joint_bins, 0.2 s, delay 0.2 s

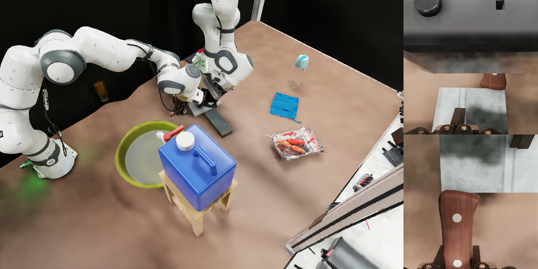R joints 77 40 -10 -94 26 119 -28, 164 87 54, -33 -8 -94, 93 -18 -31, 28. L joints -53 6 15 -153 -74 134 121, 234 192 71, -36 -57 -74, -93 17 32, 0. Camera 842 -366 1004, -41 39 -82, 68 73 0

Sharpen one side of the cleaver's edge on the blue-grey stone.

128 128 128 128 128 128 128 0 127 128 129 128 128 128 128 0
